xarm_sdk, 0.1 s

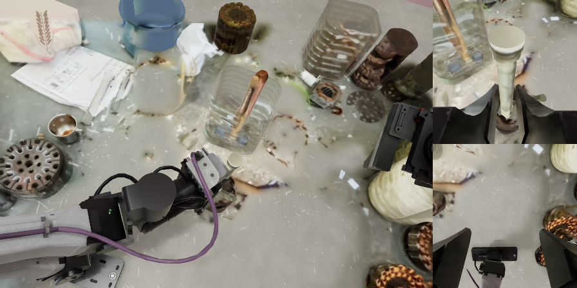R 279 -282 314, 48 -1 -88, -2 -100 1, 86. L 234 -11 163, 77 -62 -14, -63 -78 -3, 22. Camera 0 17 709, 49 0 -87, 27 -95 15
right.set_servo_cartesian([279.1, -281.7, 314.1, 179.6, -28.5, -0.8])
right.set_gripper_position(844)
left.set_servo_cartesian([234.1, -11.5, 162.9, -170.1, -81.6, -48.9])
left.set_gripper_position(211)

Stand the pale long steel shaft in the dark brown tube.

right.set_servo_cartesian([279.1, -281.7, 314.0, 179.6, -28.5, -0.8])
right.set_gripper_position(849)
left.set_servo_cartesian([242.8, -12.9, 191.5, 44.7, -86.7, 98.2])
left.set_gripper_position(0)
